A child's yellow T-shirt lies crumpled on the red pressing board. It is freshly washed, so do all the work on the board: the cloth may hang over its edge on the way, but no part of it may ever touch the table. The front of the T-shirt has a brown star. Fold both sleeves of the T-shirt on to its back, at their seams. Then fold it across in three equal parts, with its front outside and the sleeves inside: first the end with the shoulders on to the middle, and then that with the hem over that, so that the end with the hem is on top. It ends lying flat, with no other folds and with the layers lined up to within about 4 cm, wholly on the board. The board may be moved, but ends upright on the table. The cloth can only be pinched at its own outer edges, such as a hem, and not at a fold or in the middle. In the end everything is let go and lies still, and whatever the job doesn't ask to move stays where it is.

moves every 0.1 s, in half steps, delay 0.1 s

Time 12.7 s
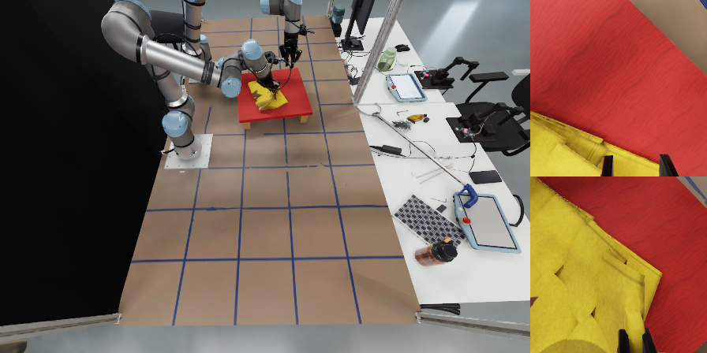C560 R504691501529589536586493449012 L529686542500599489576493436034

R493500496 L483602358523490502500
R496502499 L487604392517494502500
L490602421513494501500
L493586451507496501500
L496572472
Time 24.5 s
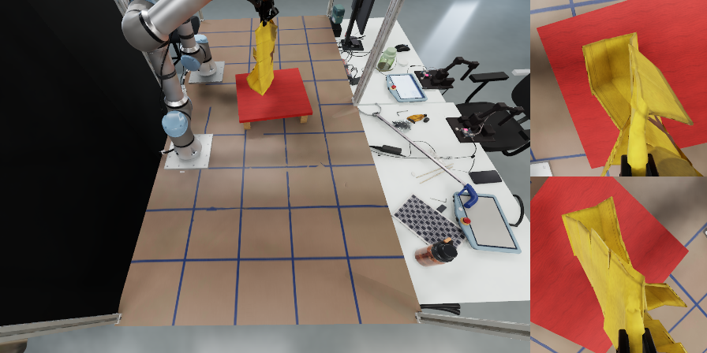C560 R495613512490595529420475555012 L492616558498599483599500490012

R440456471490416472490 L422444518501474501490
R425466473493432478490 L410456510501480501490
R412470475495446482490 L401466505500484500490
R405476477495454485490 L395474500500486500490
R401480478495460488490 L391478499500488500490
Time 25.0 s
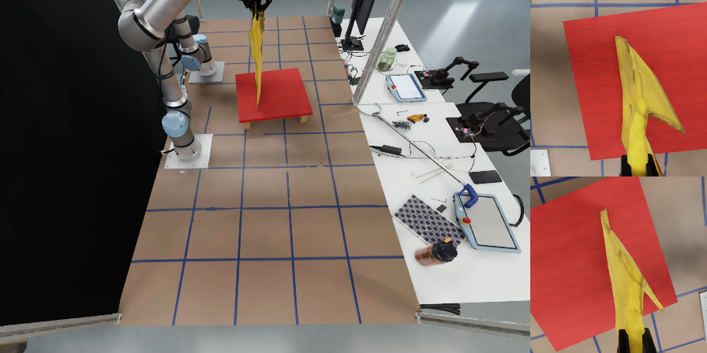C560 R486607508493597522403488522012 L481609561500599483600500501012

R398482478495462488490 L389478497500488500490
R397482477495462488490 L389480497500488500490
R397482477495462488490 L389480497501488501490
R404484478497464489490 L397482498501488501490
R411486479497468489490 L405482498501490501490
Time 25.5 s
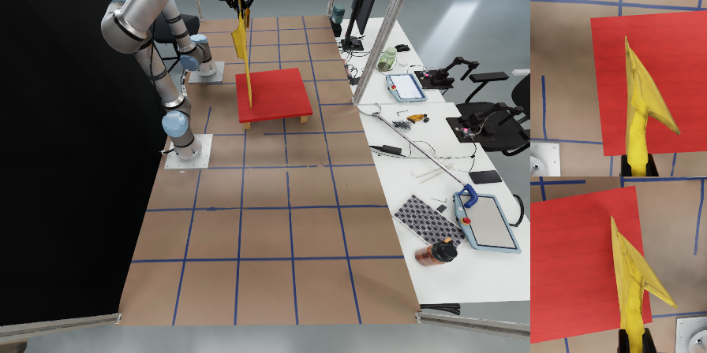C560 R470604504496598518400496500012 L463605560501599484600500508012

R428488484497474492490 L423486498500492500490
R444492487498480493490 L439490499500494500490
R464494492498486496490 L460494499
R477498496500492497490 L474498498
R489498498 L486500501
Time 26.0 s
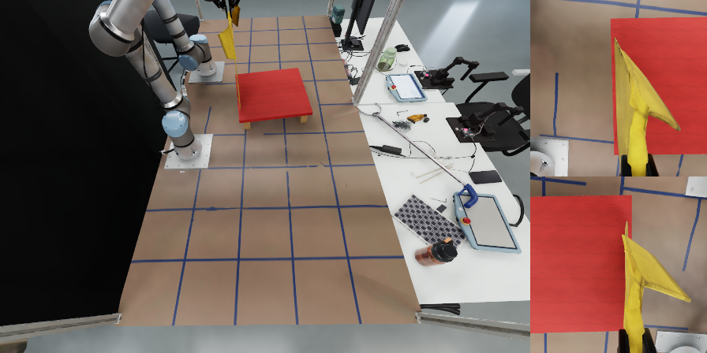C560 R461603502497599516401499489012 L454603560502599484599500512012

R493500499 L493502499
L496502499
hold
hold
hold
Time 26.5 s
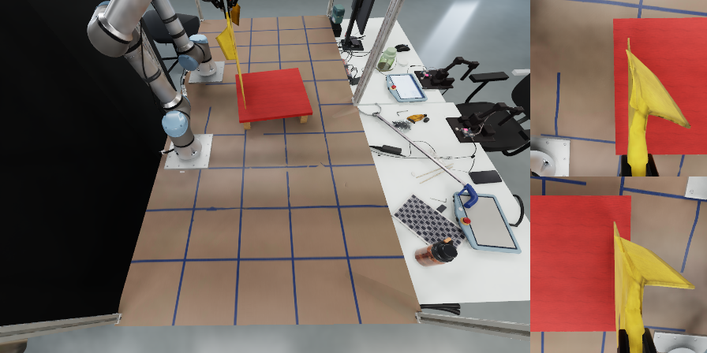C560 R460603502498599516401500488012 L453603560502599484599500512012

hold
hold
hold
hold
hold
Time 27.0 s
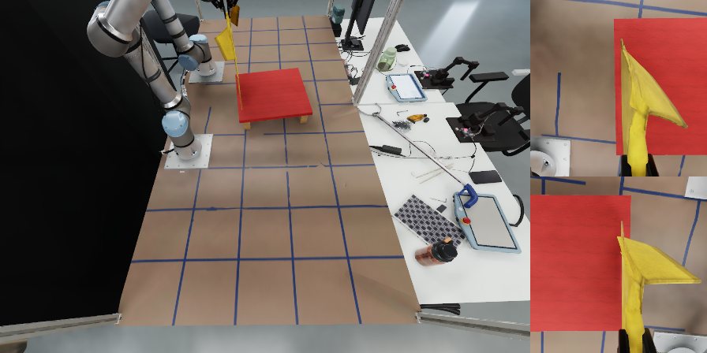C560 R460603502498599516401500488012 L452603560502599484599500512012

hold
hold
hold
hold
hold
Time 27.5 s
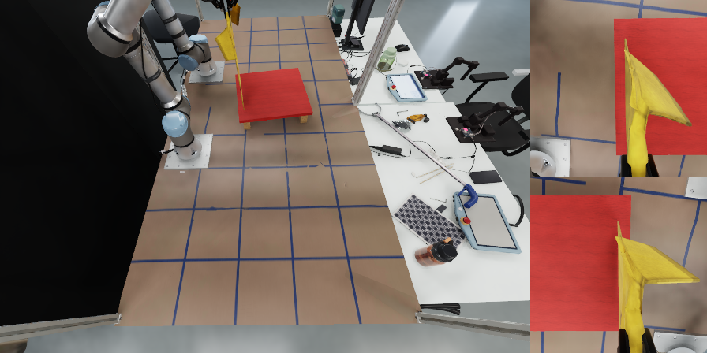C560 R460603502498599516401500488012 L452603560502599484599500512012

hold
hold
hold
hold
hold
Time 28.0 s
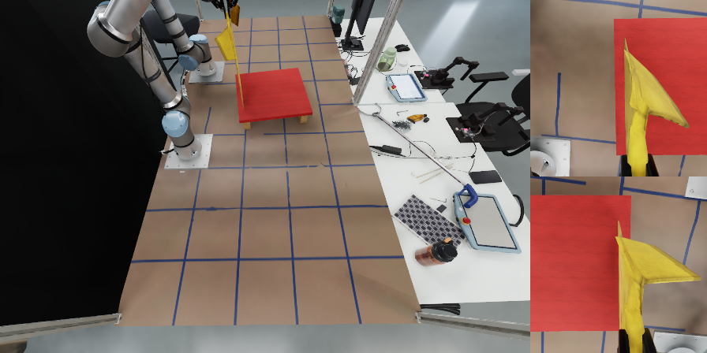C560 R460603502498599516401500488012 L452603560502599484599500512012

hold
hold
hold
hold
hold
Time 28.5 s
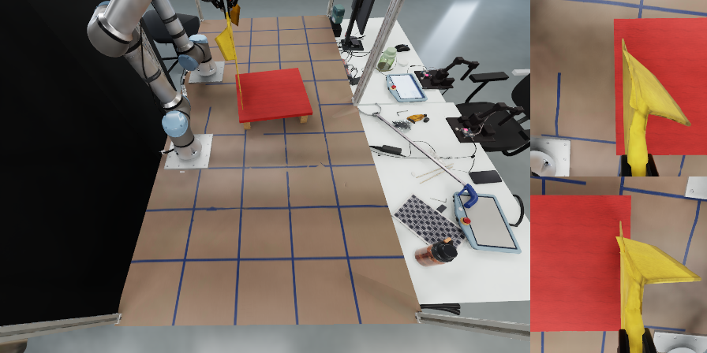C560 R460603502498599516401500488012 L452603560502599484599500512012

hold
hold
hold
hold
hold
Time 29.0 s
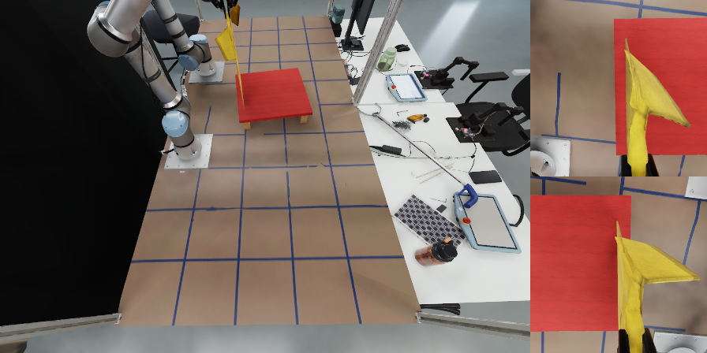C560 R460603502498599516401500488012 L452603560502599484599500512012

hold
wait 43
R506502500 L506504503
R511506502 L511506502
R524514503 L523514504
R536522505 L536522505
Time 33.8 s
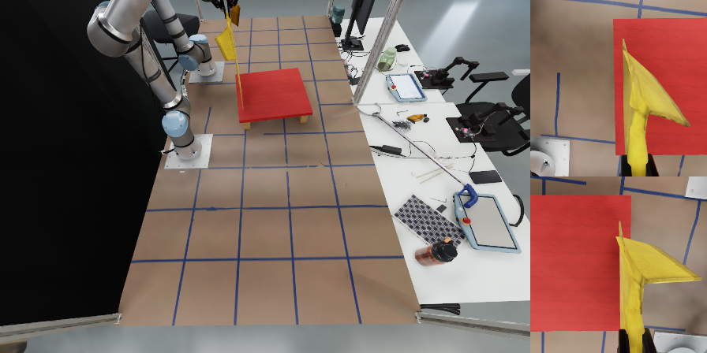C560 R460603502498599516401500488012 L453603560502599484599500512012

R548536506499500504490 L547536507
R557546508 L556544507501498501490
R560556508 L559556510
R559564510497502506490 L559564510
R560570511497502506490 L559570513
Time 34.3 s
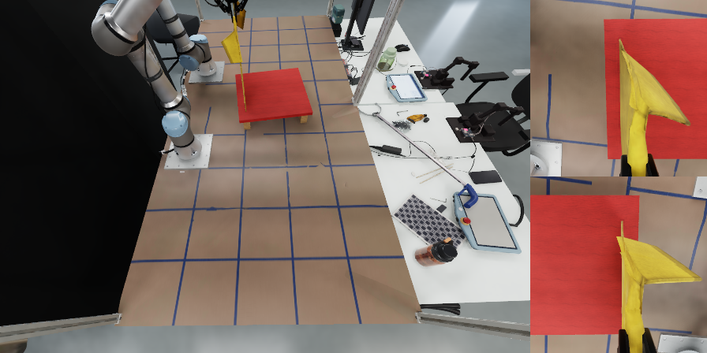C560 R467608503497599516401499488012 L460608561502599484599500513012

R560576514499502507490 L560574514503498500490
R563580517499502507490 L563578517
R569582519499502507490 L569580519
R572582522499502507490 L573582520500496500490
R576584523499502507490 L576582523
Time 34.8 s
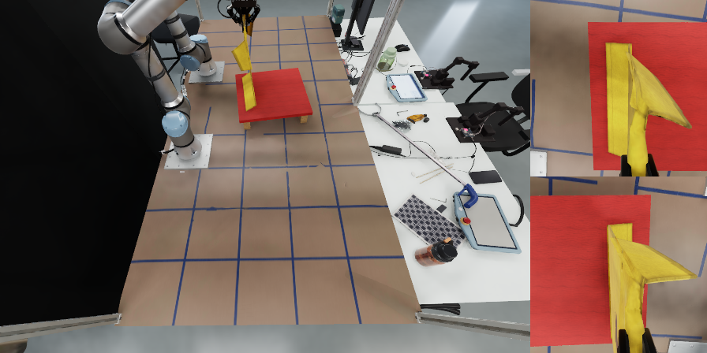C560 R476619505494599515401495489012 L469619563502599485599500514012

R578584524499502507490 L578584524
R579584526499502507490 L581584524501498501490
R579584526499500507490 L581584524
R579584526499500507490 L581584524501498501490
R584588527498500509490 L584586527
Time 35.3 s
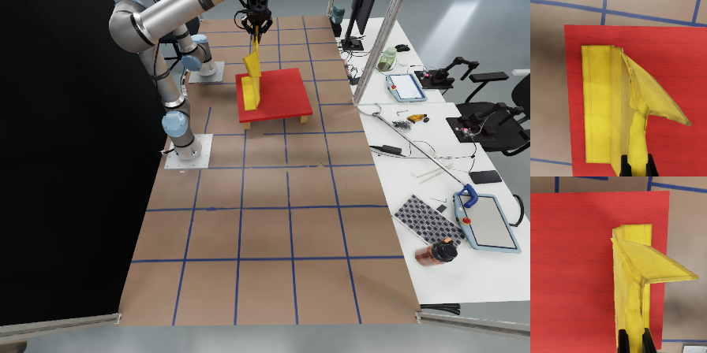C560 R489632508490598515401492490012 L482632567502599485599500515012

R585590528498502509490 L586588527501496501490
R592596529498502509490 L592594529
R596600530498502509490 L596600530
R604606531498502509490 L604606531503496500490
R608610533498502509490 L608612533
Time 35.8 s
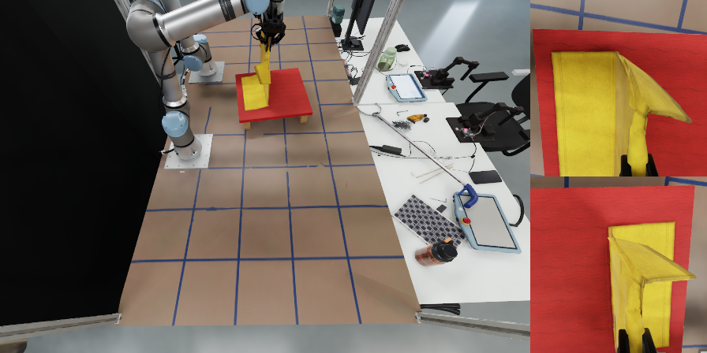C560 R502646512486598514401487491012 L495646571502599486599500517012

R612614534498502509490 L612616534
R614616535498502509490 L614618535503496500490
R617618535498502509490 L614618535
R617618535498502509490 L615618537
R588590528497502506490 L588590528
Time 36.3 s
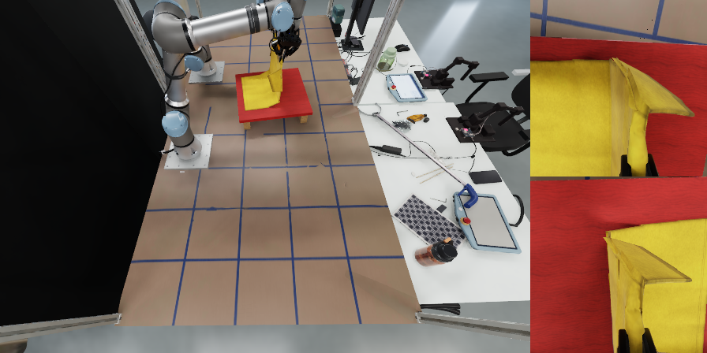C560 R518661517482598513402483492012 L511661575503599487598500518012

R560562520 L560564520
R535536512 L533538511
R517520508 L516520506
R507510504 L507510504
R504506501 L503506503
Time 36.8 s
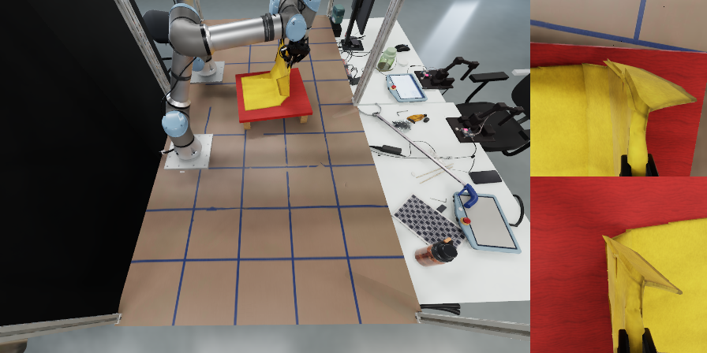C560 R527670520480597512402481493012 L520670578503599487598500519012

L501504501
hold
hold
hold
R526526507500500503490 L526526507500498500490
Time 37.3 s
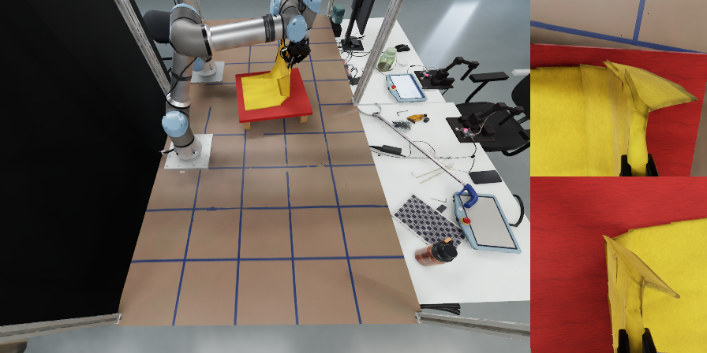C560 R527671520480597512402481493012 L520671578502599488598500519012

R553554513499502504490 L553554513
R578580509499502507490 L578580509501496501490
R595600505498502509490 L596598504
R603610490499502510490 L606606490503496500490
R605616476499502510490 L606612477503494500490
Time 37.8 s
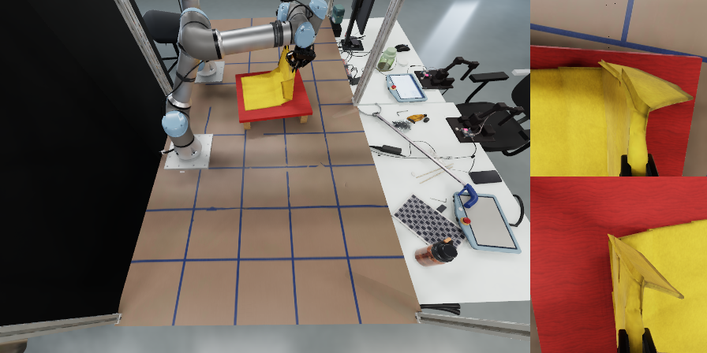C560 R537681521477597511403478494012 L529681579502599488598501520012

R606618463498502511490 L607614465
R605620455498504511490 L607616456
R602616452498504511490 L604614454501496499490
R598614451498504511490 L601610451
R586598456498502509514 L587594457500496500514
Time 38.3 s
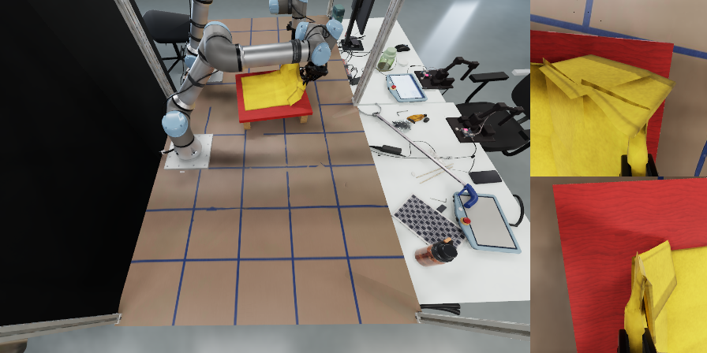C560 R552698516472595511404472495012 L545699574502599489597500522012

R573582461499502507500 L575580462
R554550470499502504515 L554546473500496500514
R540520477499500504515 L536518481500498500514
R527486482499500501521 L517480493501506499519
R522458485499500499508 L503452506501516499507
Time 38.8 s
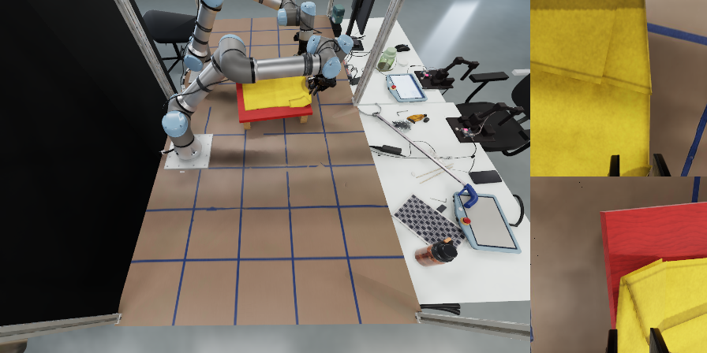C560 R562707511469595510405470496026 L554707570502599489597500524025

R515444481498502493508 L485438519504540498508
R510436480495502488507 L472428531504560498508
R500448476493504483505 L457440548507590495500
R490456475492506476500 L445454558507612495500
R483472474489506474500 L437470564508630494500
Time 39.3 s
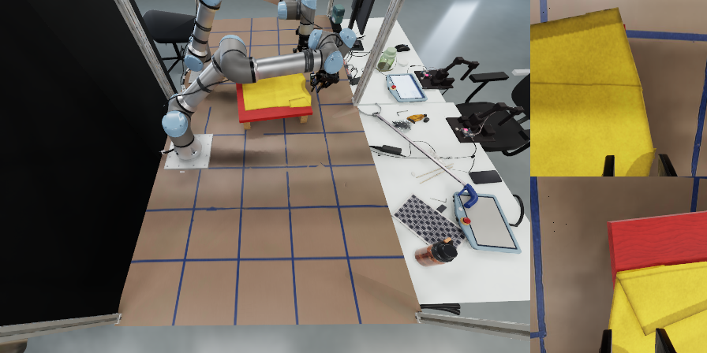C560 R563700509473596509404474497033 L552700573501600491600499501033

R479484473489506471500 L430482569510640495500
R475488474489506471500 L426488570510646495500
R472492475490506469500 L424492572510648495500
R473492476490506472500 L430494566510640495500
R475494477492504474500 L435494563508630494500
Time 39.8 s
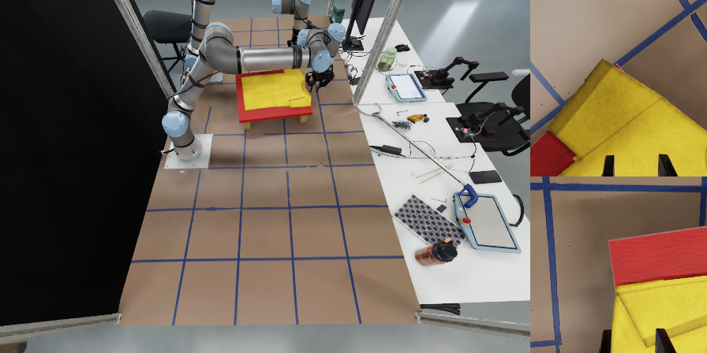C560 R561697505488599504401488502033 L541698583498600496576499435033

R479494481493504478500 L449494551507606495500
R484496485493502483500 L460494539506582497500
R487496491497502489500 L473496527503554497500
R491498495498502493500 L484496515501532499500
R494498497 L490496508501518499500
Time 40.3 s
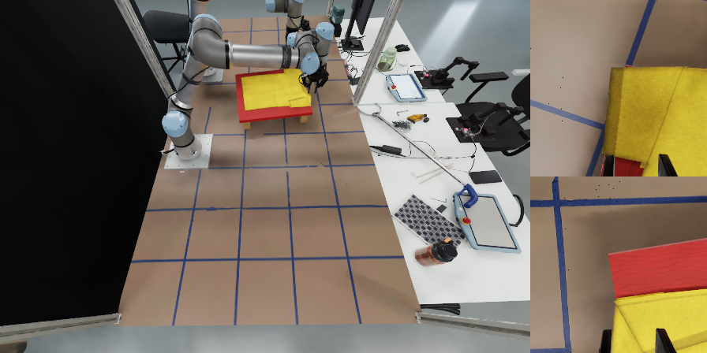C560 R558697503499600500400499504033 L534697590499600500533500406033

R496498499 L496496504500508500500
L499496501
L500496500
L500496500
L500496500
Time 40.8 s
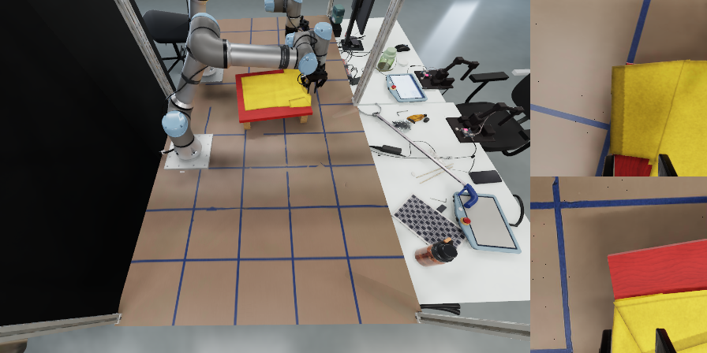C560 R557697502500600500400500504033 L533697591499600500527500404033

L501496499
hold
hold
hold
hold
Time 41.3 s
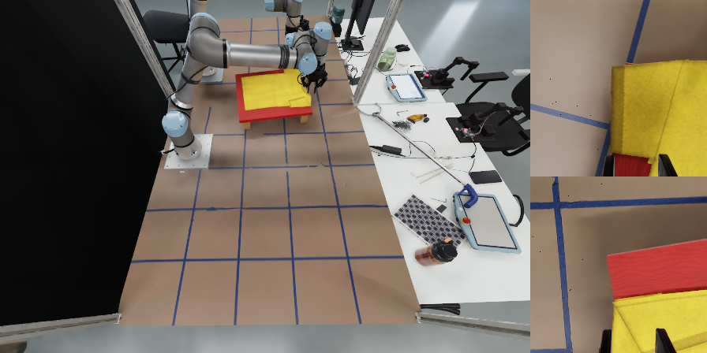C560 R557696502500600500400500504033 L533697591499600500528500404033

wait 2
L500514503500502500500
L502528507
L505562515501506499500
L505596524500508500500
L507614528500510500500
L506622529500510500500
L504602525500508500500
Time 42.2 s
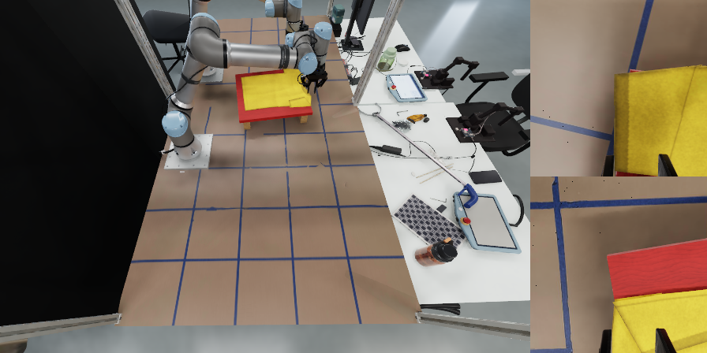C560 R557697502500600500400500504033 L534706593500600500525500403033

L502582518
L499554513
L499534507
L499520504
L497512503
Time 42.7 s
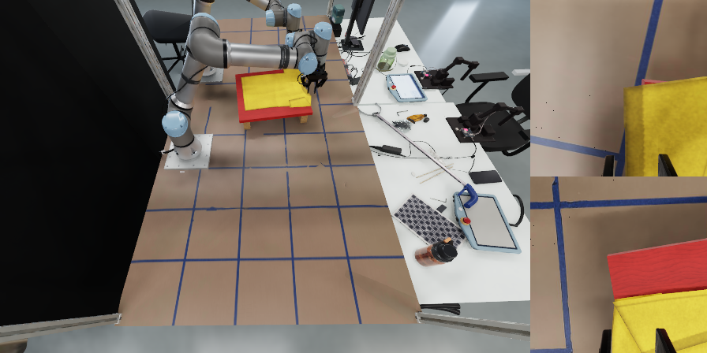C560 R557697502500600500400500504033 L535717596501600500522500402033

L497508503
L497506503
L499506501
L499504501
hold
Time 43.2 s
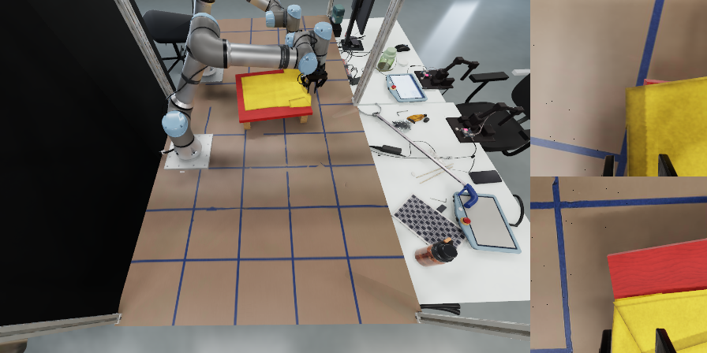C560 R557697502500600500400500504033 L535718596500600500522500402033

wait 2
L500500500
L500502500
L500504500
L500506500
L500508500
L501508499
L501508499
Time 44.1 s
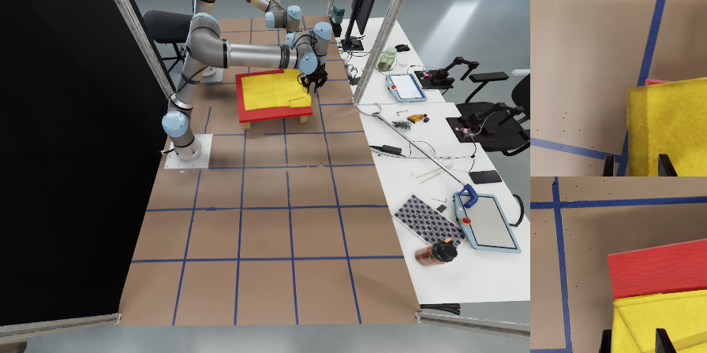C560 R557697502500600500400500504033 L534718596500600500522500402033

L501508499
L500508500
L500508500
L500508500
L500508500
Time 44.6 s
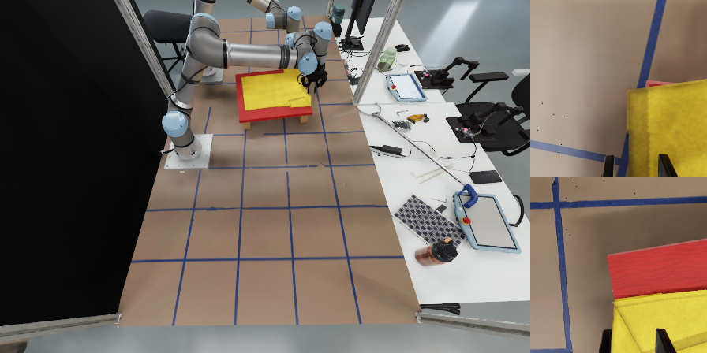C560 R557697502500600500400500504033 L535720596500600500522500402033

L500500500
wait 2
L499496499
L499494499
L499492499
L500490500
L500492500
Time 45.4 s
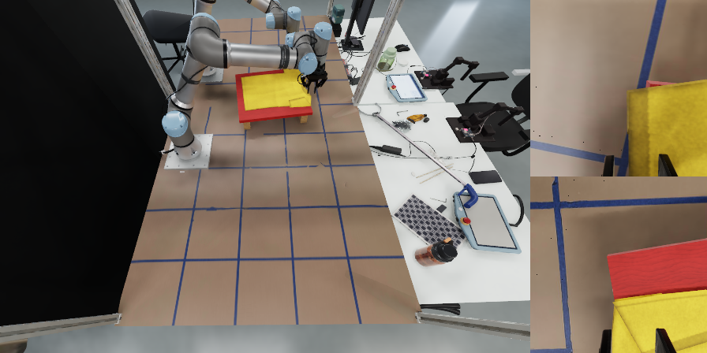C560 R557697502500600500400500504033 L535720596500600500522500402033

L501488499
L503486500
L503486500500500500467
L503488500501500499467
L503490500501500499467
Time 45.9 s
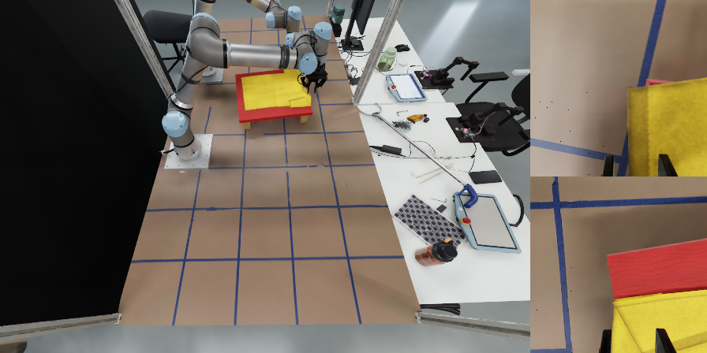C560 R557697502500600500400500504033 L534719596500600500522500402033

L503492500
L501492499499500499476
L501494499499500499489
L501496499499500499489
L501498499500500500489
